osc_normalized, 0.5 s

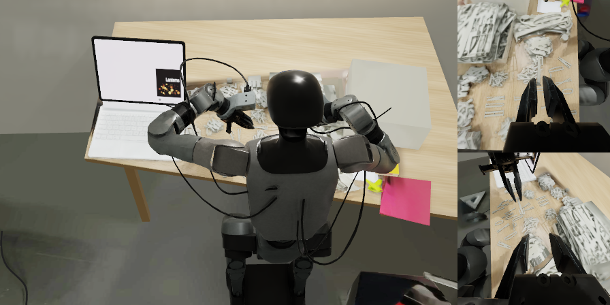R 235 -61 144, 35 68 -65, 90 -43 3, 30. L 240 69 108, -6 -71 -71, -100 7 1, 8. Camera -601 159 1236, 55 -2 -83, -3 -100 0

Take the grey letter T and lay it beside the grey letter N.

[0.001, 0.130, -0.028, -0.055, 0.038, 0.107, 0.28, 0.029, -0.086, 0.045, 0.002, 0.010, -0.208, 0.96]
